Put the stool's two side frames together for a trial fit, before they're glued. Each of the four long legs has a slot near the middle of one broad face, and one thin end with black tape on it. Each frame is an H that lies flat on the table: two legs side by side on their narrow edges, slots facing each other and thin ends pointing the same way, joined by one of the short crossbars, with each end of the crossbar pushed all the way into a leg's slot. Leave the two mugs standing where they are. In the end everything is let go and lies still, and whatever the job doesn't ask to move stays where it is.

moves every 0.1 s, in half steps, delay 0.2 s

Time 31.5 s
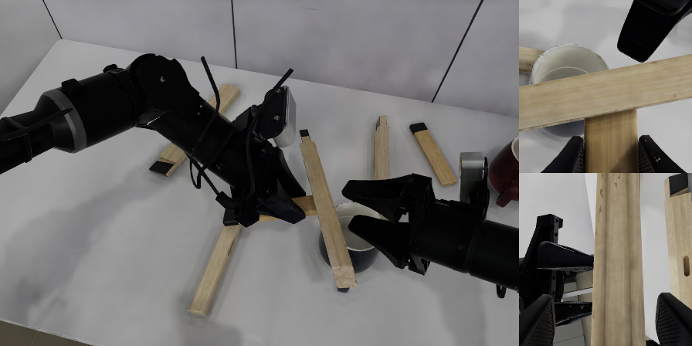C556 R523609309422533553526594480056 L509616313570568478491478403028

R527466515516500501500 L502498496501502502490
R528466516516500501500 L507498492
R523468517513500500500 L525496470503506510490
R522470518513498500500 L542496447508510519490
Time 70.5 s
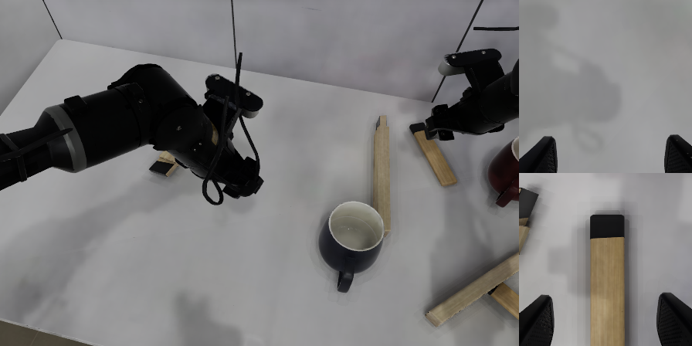C556 R576640362488591540597502524057 L484630335524594526581495442058

L442522533502492499500
L439522535503492498500
L428526541505492496500
L442520533503494498500
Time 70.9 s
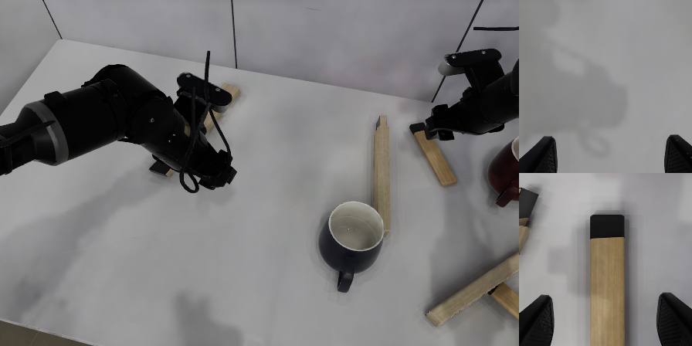C556 R576640362488591540597502524057 L475634340523593527584495446058

L442514530508496497500
L444510529510496497500
L442510527510496497500
L448508525510496497500
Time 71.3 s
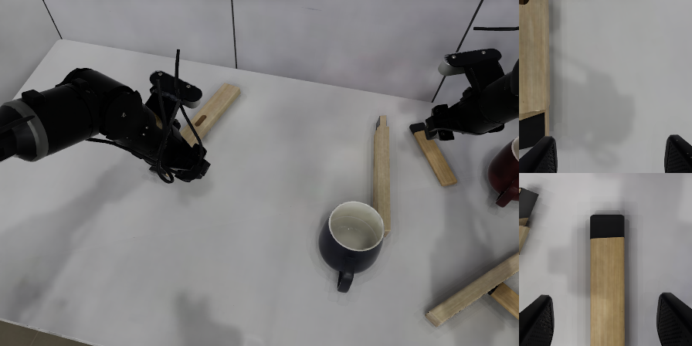C556 R576640362488591540597502524057 L467637345524592530585495447058

L456506519509498498500
L469504512506498498500
L473502508506498498500
L475500507506498498500
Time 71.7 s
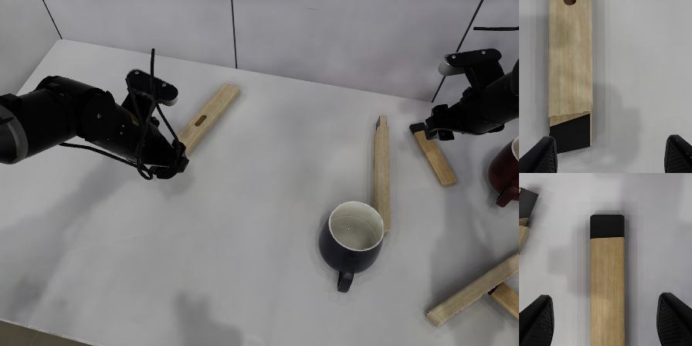C556 R576640362488591540597502524057 L459639350525590535585497448058

L474500505504498499500
L472498506504496499500
L474500505504496499500
L474500505504496499500
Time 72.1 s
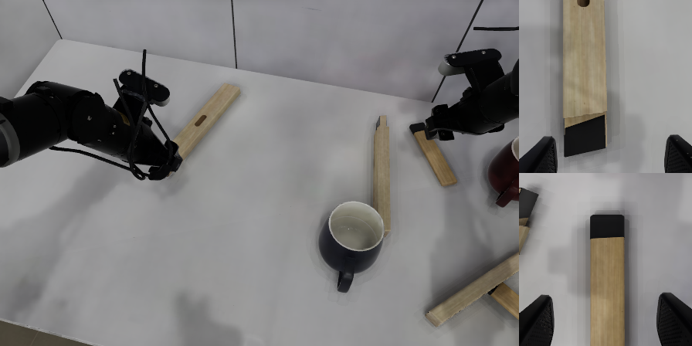C556 R576640362488591540597502524057 L457639351526589538585498448058

L478500504
L484498502
L489498499
L490498497
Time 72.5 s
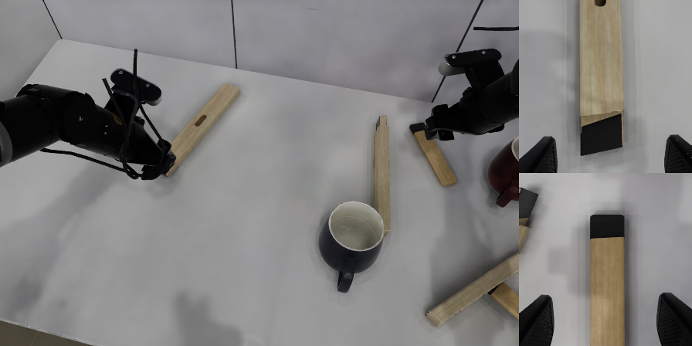C556 R576640362488591540597502524057 L454640352526588540585499448058

L490498497
L490498497
L493500498
L496500498
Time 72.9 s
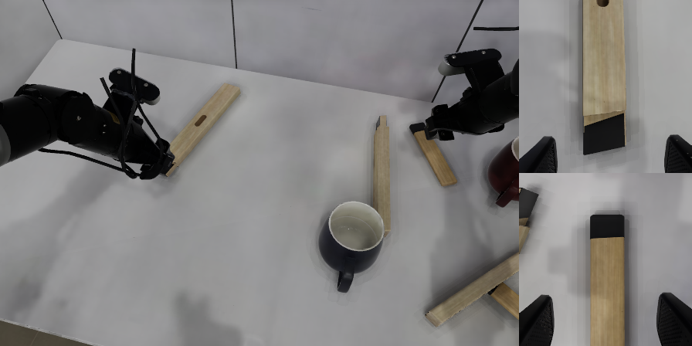C556 R576640362488591540597502524057 L454639352526588540586498449058

hold
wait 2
R499508506 L505512509501500502500
R499516511 L508526517
R496534521 L516548531
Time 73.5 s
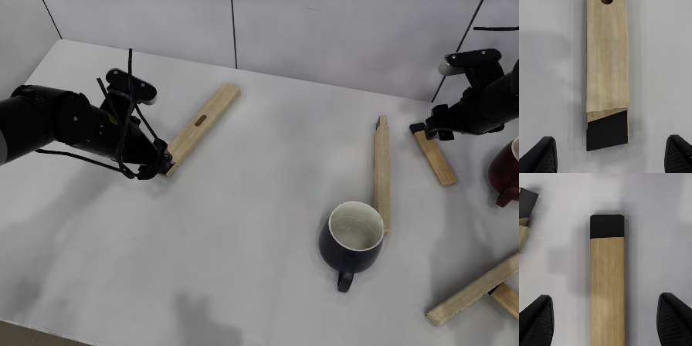C556 R576641362488591540597502524057 L453639352525588540586498449058

R496548531 L521570540
R495538529 L517556532
R493538533 L519550531502504499483
R493540536 L520546530502504499483
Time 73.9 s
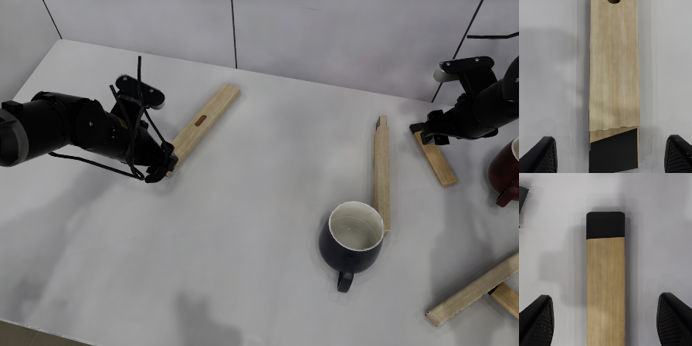C556 R576648364488592537597503523057 L454648356524588540587499450058

R491540537506500498500 L513538530503508498491
R490540533 L501528527503512498500
R491526527 L488514527508518497500
R494514522 L479506529511522494500
